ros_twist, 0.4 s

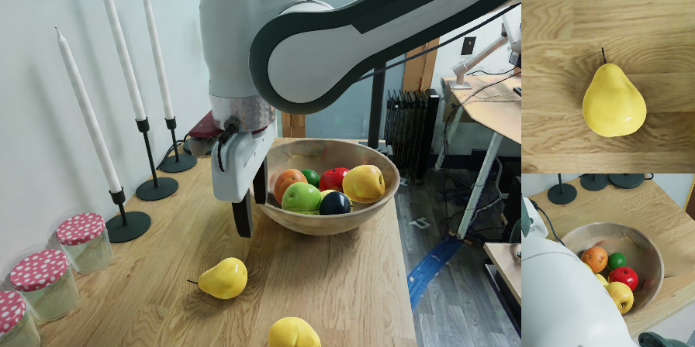R 628 -41 155, 0 0 -100, -12 -99 0, 79. Camera 526 432 510, 15 -85 -51, -99 -14 -7

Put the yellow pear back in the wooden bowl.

twist: {linear: {x: 0.020, y: 0.019, z: -0.002}, angular: {x: 0.00, y: 0.00, z: 0.00}}
gripper: {position: 0.080}
